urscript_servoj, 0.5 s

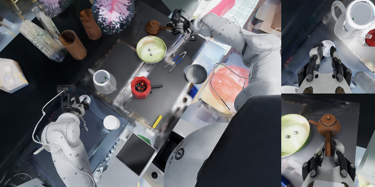R joints -64 -20 49 -51 -29 -37 -8, 476 -586 44, 83 24 -50, 28 -96 0, 22. L joints 39 -72 -52 -78 47 -18 -63, 567 60 135, 42 -49 -76, -76 -65 0, 20. Camera 246 16 885, 14 -20 -97, -81 -58 0
servoj([-1.1213, -0.3571, 0.8567, -0.8816, -0.5024, -0.6471, -0.1377]) # right
rq_move(209) # right
servoj([0.6804, -1.2482, -0.9078, -1.3597, 0.8177, -0.3164, -1.0959]) # left
rq_move(212) # left

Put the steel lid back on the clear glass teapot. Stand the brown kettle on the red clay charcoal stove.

servoj([-1.1490, -0.2684, 0.8763, -0.9843, -0.4138, -0.6269, -0.0792]) # right
rq_move(255) # right
servoj([0.6569, -1.2499, -0.9190, -1.4077, 0.7896, -0.2840, -1.1630]) # left
rq_move(255) # left
